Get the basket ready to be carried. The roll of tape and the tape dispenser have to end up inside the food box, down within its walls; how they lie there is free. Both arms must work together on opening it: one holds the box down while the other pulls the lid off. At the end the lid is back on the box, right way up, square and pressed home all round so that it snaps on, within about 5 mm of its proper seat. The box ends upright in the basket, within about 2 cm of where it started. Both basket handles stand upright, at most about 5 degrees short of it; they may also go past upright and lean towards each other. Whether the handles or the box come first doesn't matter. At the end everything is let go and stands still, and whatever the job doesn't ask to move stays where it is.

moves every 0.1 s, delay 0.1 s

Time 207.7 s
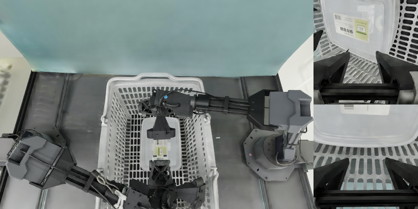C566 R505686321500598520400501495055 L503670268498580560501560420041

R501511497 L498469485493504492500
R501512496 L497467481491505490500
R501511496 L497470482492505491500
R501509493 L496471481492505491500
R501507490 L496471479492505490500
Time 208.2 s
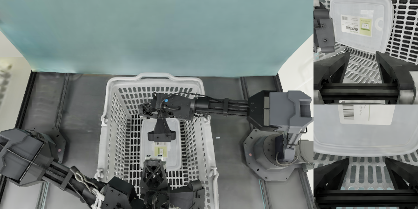C566 R506690320499598521400500495055 L502655263512585552504551414041

R501506491 L496474481493505491500
R501505489 L495474479492505491500
R501504485499498499500 L496474476490506490500
R500503485 L497480480492505492500
R500502483499497499500 L497482474495505494500
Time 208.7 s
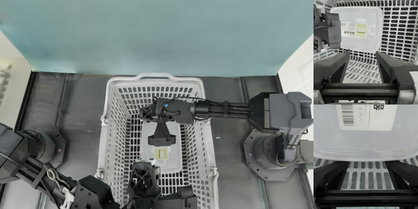C566 R506691316499598521400501495055 L501641255528587540506540408041

R500501483 L497484468497505495500
R501502480500497499500 L497485459499506495500
R501502478500497499500 L498488454501506496500
R500502484 L501498466502504499500
R500502486 L502503466502503500500
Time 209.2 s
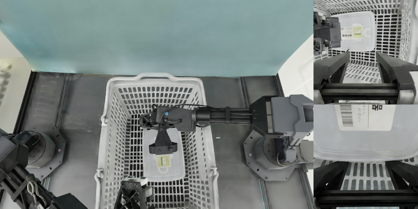C566 R506691309499598521400501491055 L498632242538586535504536407041

R501502485500498500500 L503504463503503500500
R501501487 L503505469502503500500
R500501487 L500504463503505500500
R500502489499498499500 L501503462503505499500
R501502491 L502505468503503500500
